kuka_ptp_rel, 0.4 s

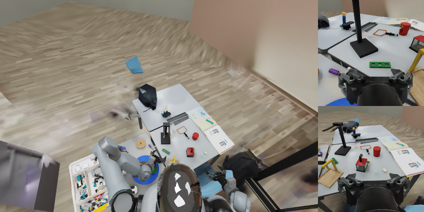R joints -107 81 73 135 13 -33 -47, 300 -319 180, 79 24 -57, 28 -96 -1, 101. L joints 158 56 -65 -112 -87 -32 -48, 444 51 36, 72 -39 -57, -47 -88 1, 100. Camera -56 63 1292, 64 2 -77, 5 -100 1

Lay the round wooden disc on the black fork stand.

L: PTP_REL {A1 -8.20, A2 -6.21, A3 -1.40, A4 -1.74, A5 -14.80, A6 11.90, A7 9.02}
L: GRIP(101.0)
